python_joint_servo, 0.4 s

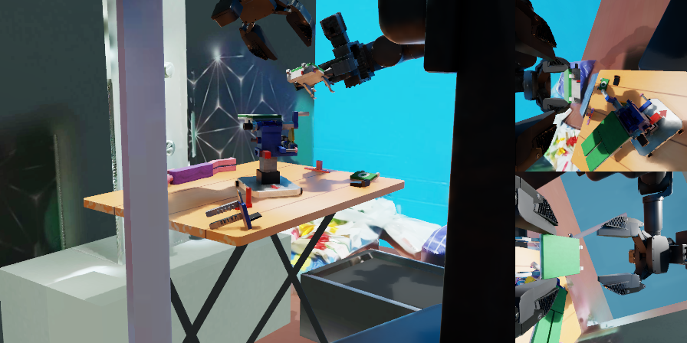R joints -38 -47 54 -78 -53 2 84, 360 -96 233, -35 93 -10, 89 29 -34, 64. L joints -77 37 -70 -108 -81 -68 -1, 363 -48 285, -7 -64 -76, 89 30 -34, 76. Camera -696 858 311, 78 -60 -20, -61 -79 0
right.servo_j([-0.659, -0.825, 0.948, -1.366, -0.927, 0.038, 1.474])
right.gripper.move(0.064)
left.servo_j([-1.336, 0.653, -1.227, -1.888, -1.414, -1.186, -0.024])
left.gripper.move(0.076)

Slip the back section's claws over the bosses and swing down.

right.servo_j([-0.660, -0.824, 0.948, -1.366, -0.927, 0.038, 1.474])
right.gripper.move(0.023)
left.servo_j([-1.298, 0.627, -1.254, -1.882, -1.455, -1.148, -0.035])
left.gripper.move(0.077)
